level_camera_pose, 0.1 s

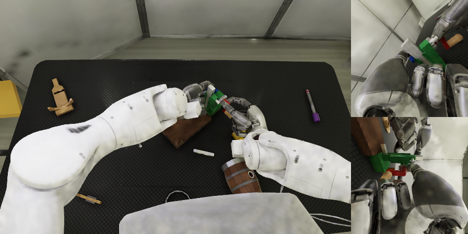R 161 685 373, -76 19 62, -57 -65 -51, 23, tips -39 -81 198, -36 -108 197, -18 -77 99, 1 -78 93, 19 -85 82. L 116 686 422, 91 6 41, -5 100 -3, 29, tips -47 79 196, -45 115 197, -21 74 101, -1 77 95, 18 83 84. Camera 786, 0 91 42, 100 0 0
R540671343424519562443435449023t500500500i500500500m500500500r500500500l500500500 L529671355591506541495600497029t500500500i500500500m500500500r500500500l500500500

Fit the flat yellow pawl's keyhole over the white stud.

R541672343424519562443435449026 L528671355591506541495600497032
